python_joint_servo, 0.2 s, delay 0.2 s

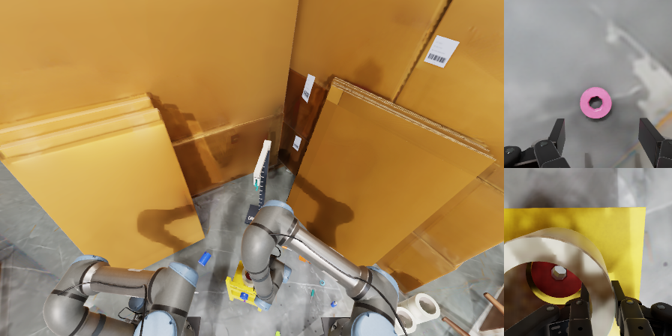R joints -32 -166 -116 12 90 74, 339 -15 232, 0 0 -100, -29 -96 0, 22. L joints -9 -193 -110 33 90 -82, 180 586 83, 0 0 -100, 31 95 0, 67. Camera -73 52 1576, 70 -1 -72, 0 -100 2
right.servo_j([-0.555, -2.890, -2.032, 0.208, 1.575, 1.297])
right.gripper.move(0.022)
left.servo_j([-0.152, -3.371, -1.914, 0.571, 1.572, -1.424])
left.gripper.move(0.067)

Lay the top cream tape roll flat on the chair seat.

right.servo_j([-0.553, -2.902, -2.022, 0.211, 1.575, 1.305])
right.gripper.move(0.000)
left.gripper.move(0.068)
